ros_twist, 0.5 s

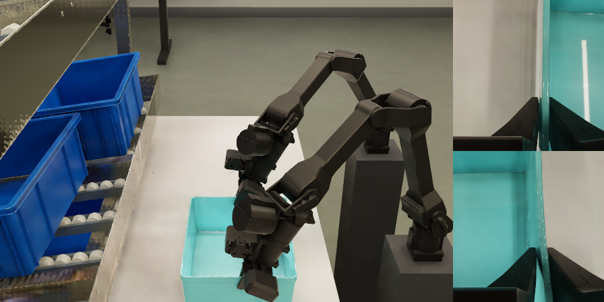R 410 89 83, 48 3 -88, -2 -100 -4, 5. L 404 388 79, 46 -7 -89, 1 -100 8, 4. Camera 428 1299 838, 1 -89 -46, -100 -1 0

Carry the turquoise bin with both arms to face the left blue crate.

right_twist: {linear: {x: -0.001, y: 0.002, z: 0.006}, angular: {x: 0.00, y: -0.01, z: 0.00}}
right_gripper: {position: 0.036}
left_twist: {linear: {x: 0.000, y: -0.002, z: 0.005}, angular: {x: -0.02, y: 0.01, z: -0.02}}
left_gripper: {position: 0.036}
